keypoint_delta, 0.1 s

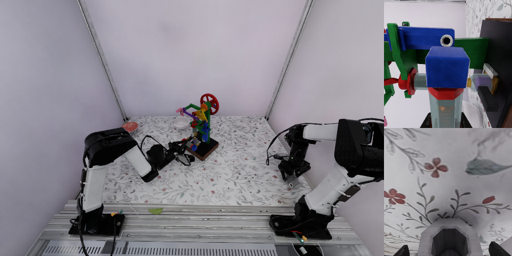R 478 628 374, 8 97 -25, 96 -1 28, 75. L -45 540 526, 68 0 73, 2 100 -2, 24. Camera 666, -1 64 77, 100 2 0

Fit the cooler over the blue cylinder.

R500504498497499497505499502 L500500500499476501501524499
